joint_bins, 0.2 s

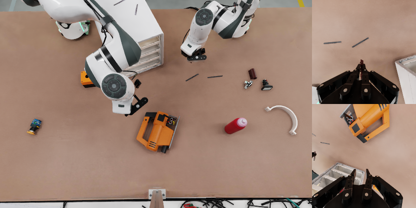R joints 32 42 3 -66 8 91 -6, 523 -109 210, -35 0 -94, 60 -77 -22, 38. L joints -37 2 -12 -150 -6 146 -45, 259 214 90, -12 2 -99, 3 -100 -2, 11. Camera 868 15 1010, -34 -1 -94, 1 100 -1

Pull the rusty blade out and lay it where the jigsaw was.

133 131 128 142 130 85 153 109 114 115 117 110 124 130 166 0
